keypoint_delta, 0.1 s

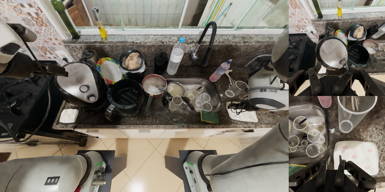R 629 672 277, 3 97 26, 99 0 -11, 37. L -361 319 280, 1 87 49, 100 0 -3, 88. Camera 716, 0 87 49, 100 0 0

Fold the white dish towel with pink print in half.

R502508500497500499506499497
